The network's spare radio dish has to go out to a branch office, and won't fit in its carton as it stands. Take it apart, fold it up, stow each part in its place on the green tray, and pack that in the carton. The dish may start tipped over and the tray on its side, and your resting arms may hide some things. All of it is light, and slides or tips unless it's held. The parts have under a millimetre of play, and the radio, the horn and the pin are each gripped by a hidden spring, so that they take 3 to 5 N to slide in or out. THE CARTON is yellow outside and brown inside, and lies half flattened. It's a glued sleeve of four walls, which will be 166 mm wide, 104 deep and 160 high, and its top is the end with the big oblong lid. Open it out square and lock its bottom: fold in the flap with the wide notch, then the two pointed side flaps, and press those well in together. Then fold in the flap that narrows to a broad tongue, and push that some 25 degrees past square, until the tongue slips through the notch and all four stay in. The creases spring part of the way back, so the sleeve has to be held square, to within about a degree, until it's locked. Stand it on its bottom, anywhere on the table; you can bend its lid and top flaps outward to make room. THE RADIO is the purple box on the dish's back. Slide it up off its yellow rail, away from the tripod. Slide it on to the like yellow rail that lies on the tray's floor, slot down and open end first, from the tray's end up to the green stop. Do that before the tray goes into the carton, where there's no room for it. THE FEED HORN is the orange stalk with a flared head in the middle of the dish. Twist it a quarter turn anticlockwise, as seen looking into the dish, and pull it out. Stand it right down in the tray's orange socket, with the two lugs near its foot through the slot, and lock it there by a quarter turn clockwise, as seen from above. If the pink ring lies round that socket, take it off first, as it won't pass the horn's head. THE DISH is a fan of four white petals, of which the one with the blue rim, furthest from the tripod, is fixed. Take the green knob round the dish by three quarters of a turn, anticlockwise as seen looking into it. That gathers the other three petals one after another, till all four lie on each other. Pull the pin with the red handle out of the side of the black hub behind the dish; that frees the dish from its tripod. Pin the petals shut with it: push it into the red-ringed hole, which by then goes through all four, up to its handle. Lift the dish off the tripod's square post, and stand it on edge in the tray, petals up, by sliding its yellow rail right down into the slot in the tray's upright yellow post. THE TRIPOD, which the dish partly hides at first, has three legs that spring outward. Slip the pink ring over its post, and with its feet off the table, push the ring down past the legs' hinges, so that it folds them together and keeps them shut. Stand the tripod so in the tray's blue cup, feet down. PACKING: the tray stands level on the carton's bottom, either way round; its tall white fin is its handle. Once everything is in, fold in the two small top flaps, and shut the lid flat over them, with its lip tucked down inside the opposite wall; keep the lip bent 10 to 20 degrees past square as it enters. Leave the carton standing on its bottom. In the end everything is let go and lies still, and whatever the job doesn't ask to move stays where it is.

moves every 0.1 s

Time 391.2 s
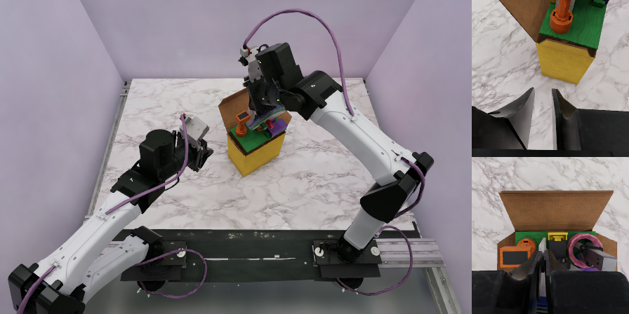C561 R511636369458564564583499555006 L480655345561534572576501435020

R496496500503499502495
R496495500503499502495
R496496500502499502495
R496496500502499502495
R496497500
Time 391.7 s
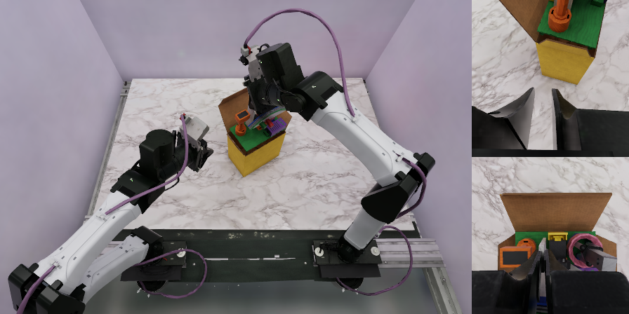C561 R511635370457563565583499555006 L480655345561534572576501435020

R497499499
R498501499
hold
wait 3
R499503500
R499505500501499499495
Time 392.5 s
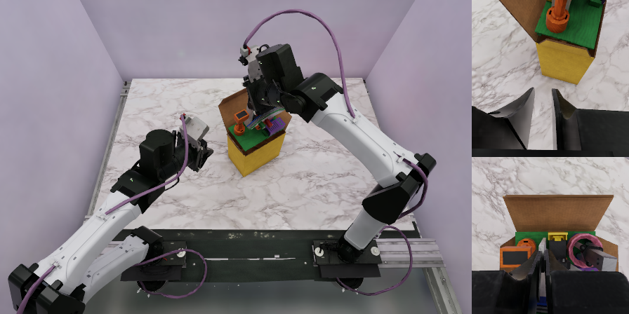C561 R510635369457562566583499556006 L480655345561534572576501435020

R500507500
R500508500
R501506501500500500495
R501505502
R501505503499501500495
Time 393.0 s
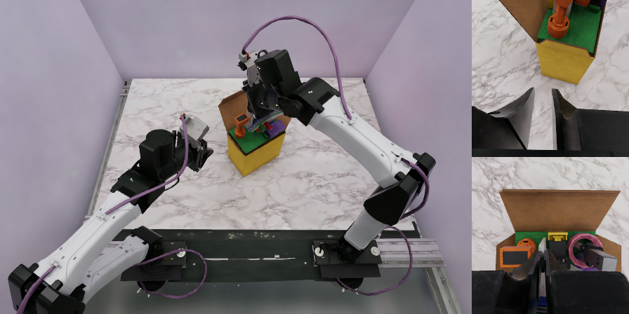C561 R510639369457563565583498556006 L480655345561534572576501435020

R501506503
R500507504497501499495
R499510505497501498495
R499510504496501498495
R498513505496501498495
R498516506495501497495
R497518506494501497495
R497520507494501496495
R497521506494500496495
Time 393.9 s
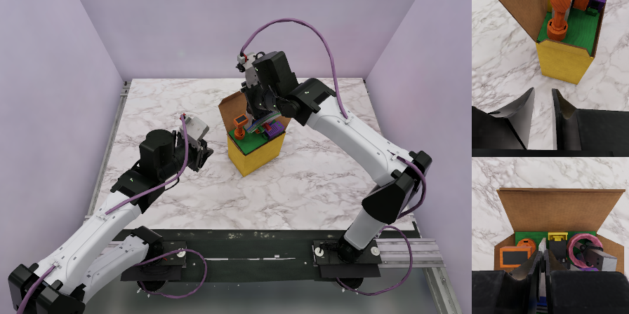C561 R509641370458564564583498556006 L480655345561534572576501435020

R498519506494500497495
R498519505494501497495
R498520505494501497495
R498521506494501497495
R499519505494501497495
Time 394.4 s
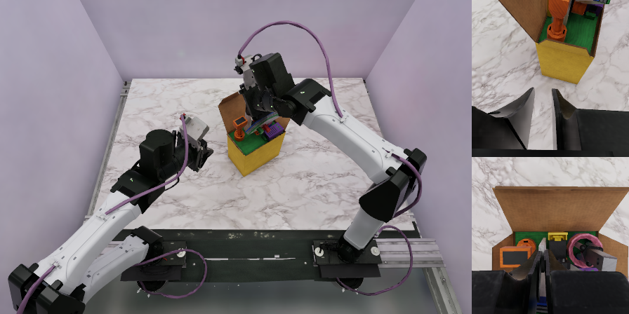C561 R509644370459566563582498557006 L480655345561534572576501435020

R499517505494501498495
R500515504495501498495
R500514504495501498495
R500513504495501498495
R500514504495501498495
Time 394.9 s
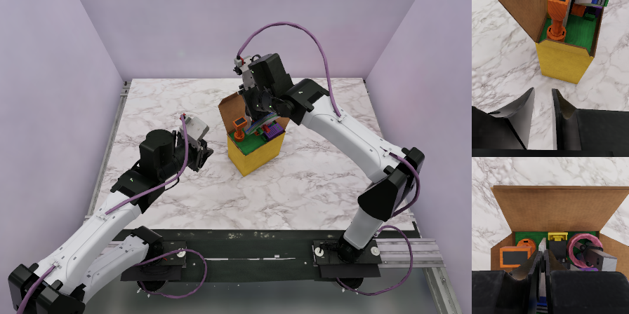C561 R509645371459567562582498557006 L480655345561534572576501435020

R500512503495501498495
R501508501497500499495
hold
R500497498
R500496499
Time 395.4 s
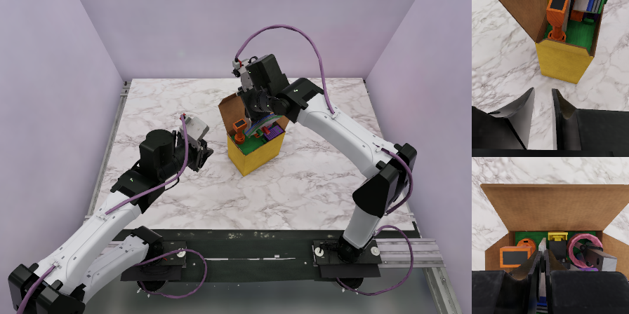C561 R509649372461570560582498557006 L480655345561534572576501435020

R500496499
R501496499
R501496499
R500496499
R500496499
R501496499
R501496499
R500497499
R500497499
R501497500
R500497499
R500497500
R500497500
R500498500
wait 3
R497506503502500502495
R494512507504500504495
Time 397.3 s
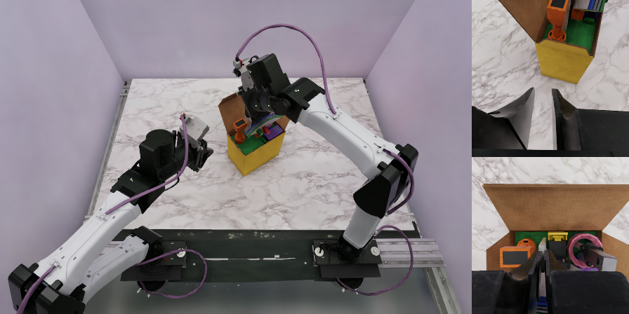C561 R509648372460569560582498557006 L480655345561534572576501435020

R495524505503500504495
R497535504
R498541503500500501495
R498542503
R498539504500500501495
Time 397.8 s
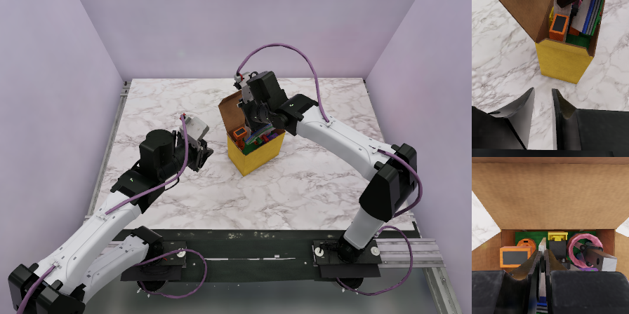C561 R509661371460569560582499557006 L480655345561534572576501435020

R499537504
R498526504
R498524504
R498521504501500501495
R499523504
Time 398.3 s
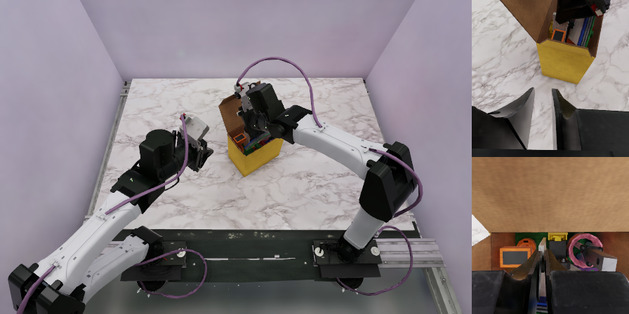C561 R509669371459568561582499557006 L480655345561534572576501435020

R500521503
R500522502
R500522502
R500523502
R501522502
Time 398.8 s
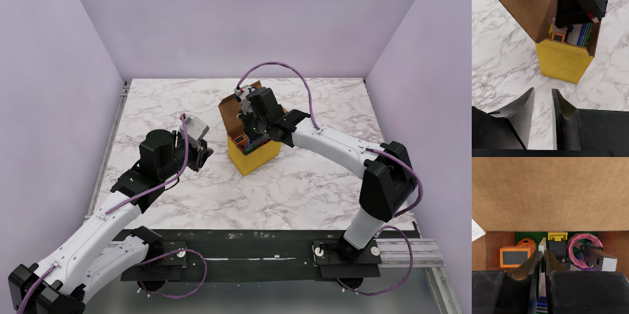C561 R509672371459568561582499557006 L480655345561534572576501435020

R501522502
R501524502
R501525502
R501523502
R501522502
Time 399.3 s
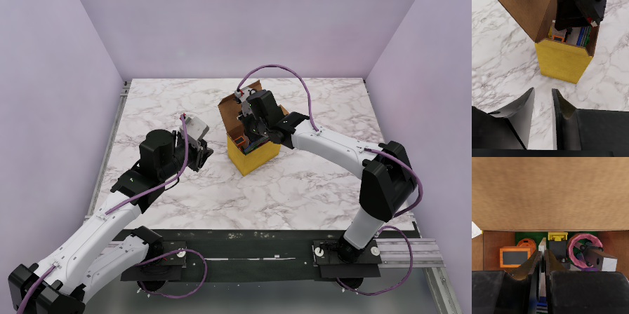C561 R509673371458567562582499557006 L480655345561534572576501435020

R501520502
R501520501
R502521501
R502521501
R502519501
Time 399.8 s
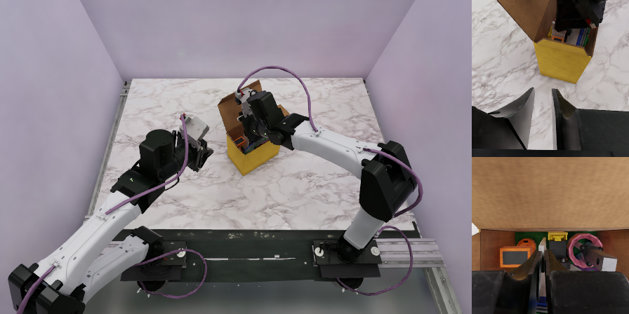C561 R509675372458567562583499556006 L480655345561534572576501435020

R501516501
R500511500
R500506499
R500506498
R500506498
R500506498
R500506498
R500506498
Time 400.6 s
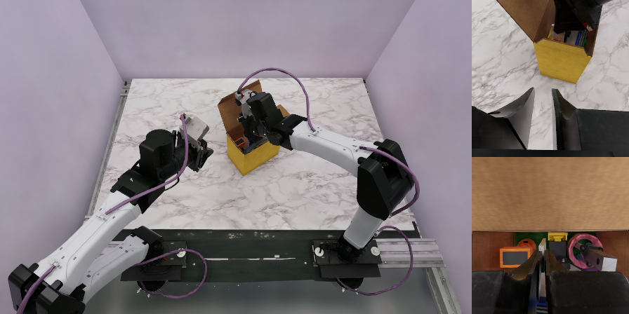C561 R509677372459567562583499556006 L480655345561534572576501435020

R501505498
R501505498
R502505498
R502505497
R502504497
R502504497
R503504497
R503504498
R503504498
R502504497
R502502498
R501501500500500500495
R503502499499500499514
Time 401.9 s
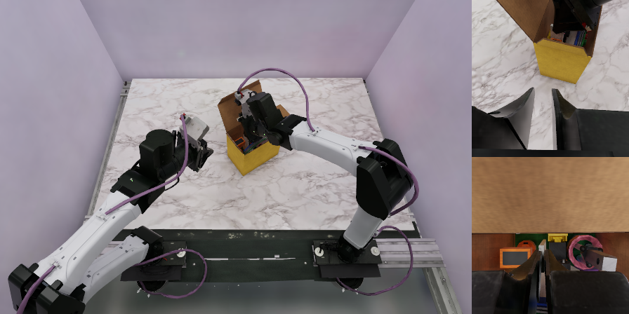C561 R509677373459567562583499556006 L480655345561534572576501435020

R503503498499500499512
R505495491498499498510
R507483485
R509466481
R511450479
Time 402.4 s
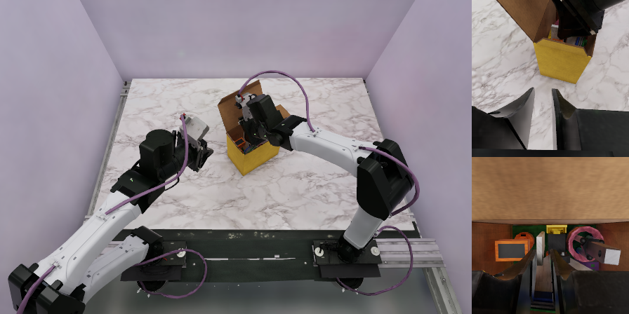C561 R511678370461571559583499556017 L480655345561534572576501435020

R512439476503499503500
R512435477504499503500
R510441482504500504500
R508449486503500503500
R505462490503501502500
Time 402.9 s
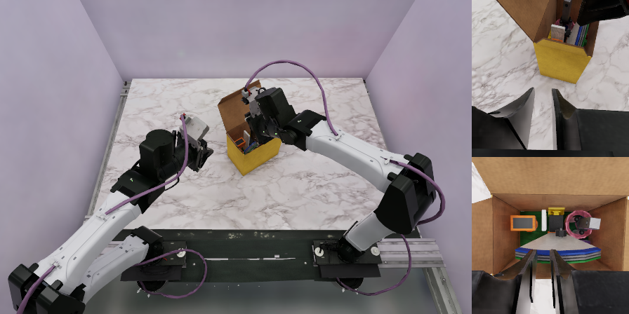C561 R515665363460571558582499557017 L480655345561534572576501435020

R503471494502501502500
R501475496503501503500
R500473499504501504500
R499472500505501504500
R499472500505501505500
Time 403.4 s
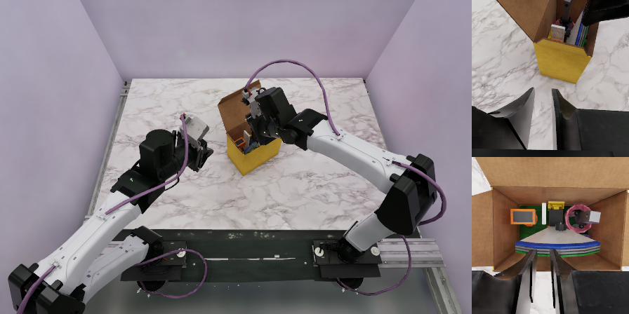C561 R516664362461572557582498558017 L480655345561534572576501435020

R499473500505501505500
R499479500504501504500
R499490501
hold
R500507500
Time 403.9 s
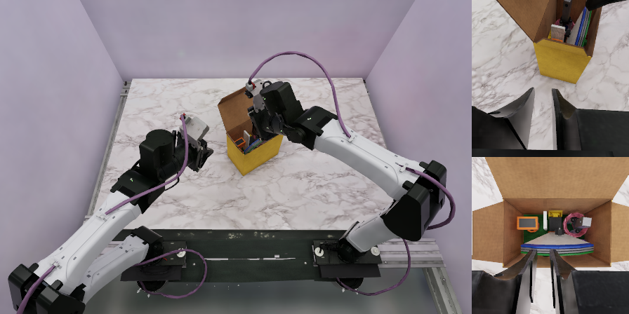C561 R515656362458567562582499557017 L480655345561534572576501435020

R500508500
R500508500
R500507500
R500507500
R500507500
R500507500
R500506500
R500504499
R500503499
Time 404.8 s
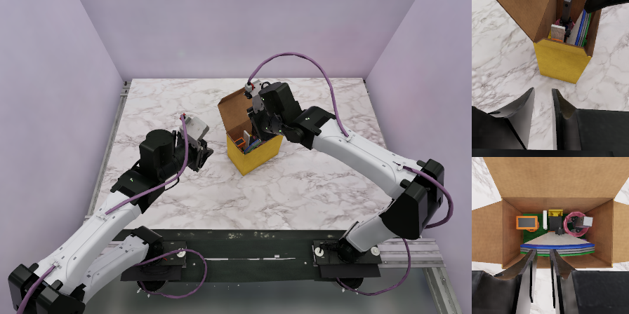C561 R515658362459568561582499557017 L480655345561534572576501435020

R500502499
hold
hold
hold
hold
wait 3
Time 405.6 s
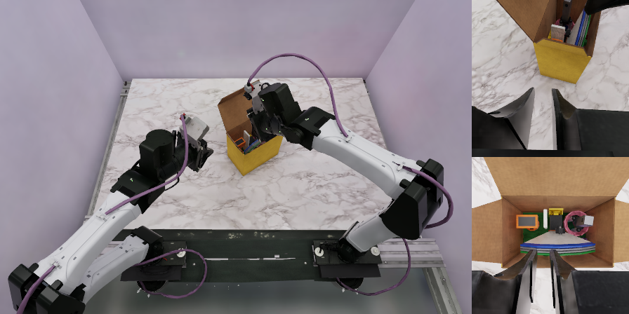C561 R515658362459568561582499557017 L480655345561534572576501435020

R509496507503499504483 L511500503503506498480
R517492514507498507483 L521500507506511496480
R539494522512500511490 L528510513505516496488
R555487529519502515500 L529521516504520497500
R558483528522503516500 L526525517501515499500
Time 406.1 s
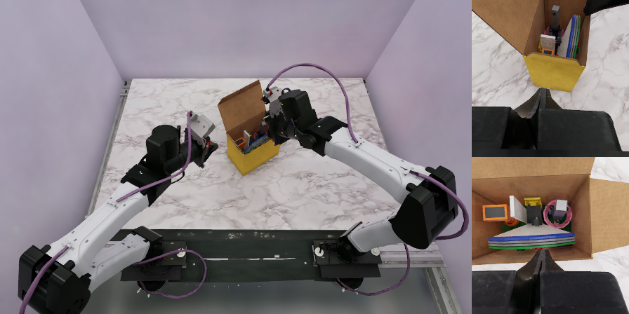C561 R530666365461565565586501551000 L486659350569532565568499427000

R551481527524503514500 L525519515501510500500
R537482526523502511500 L522508510502506500500
R530486524521501509500 L521499508503504500500
R521486524518501507500 L521488510503502499500
R514484525516501505500 L521477514504501499500
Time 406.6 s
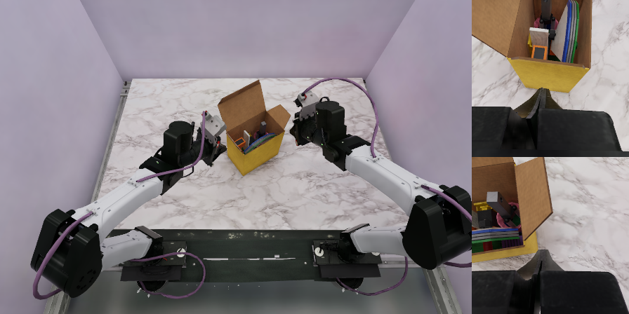C561 R548670372463551577590501543000 L493667353572537559564497423000

R503482525513500504500 L526469520506500498500
R497484526511499503500 L530471523506500497500
R489491528507498501500 L532487521504500498500
R484491530505498501500 L532498520504500497500
R482486531505498501500 L526506514502500498500
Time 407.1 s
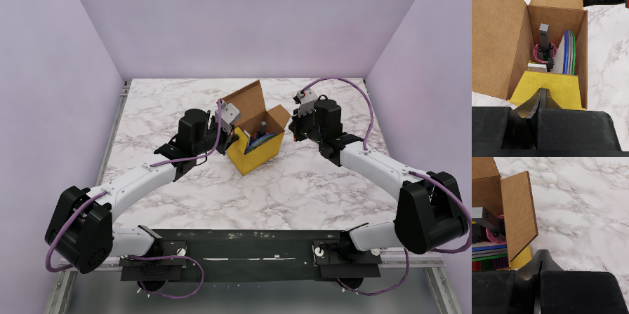C561 R547673378463549579591501542000 L503663361573534559563500422000

R482480530506498501500 L521512509501501499500
R485472520506499501500 L507502499499501499500
R487466511505499501500 L495493491498501500500
R483460502505500502500 L490483485498502498500
R479456497506501502500 L488475482498503495500
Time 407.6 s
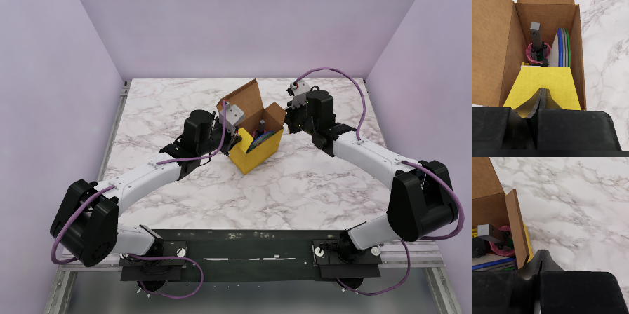C561 R542670383464549579591499542000 L504663360574534558562499422000

R473458493507501503500 L483470489496504487526
R470459490508500504500 L476473497492504481526
R470467490508500506500 L461485511486503476523
R468475489508499507500 L451493519483502473500
R474486490506498506500 L457495518483505472500
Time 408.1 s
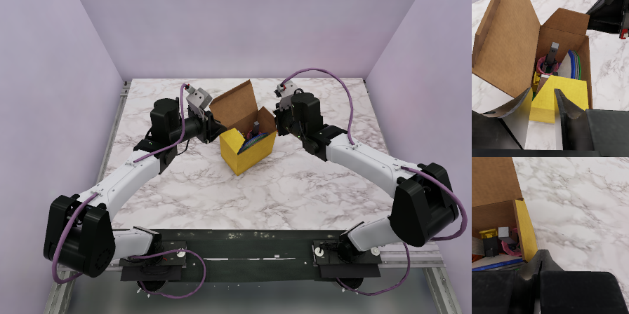C561 R533666378465547581591497541000 L487655368577522560564478427026

R479495489503497504500 L468497515483509473500
R492492486501497503500 L489496508487512478500
R500484483499498502500 L502492504492512483500
R504478480498497501500 L508485500498510489500
R505474477497496501500 L508481499502507493500
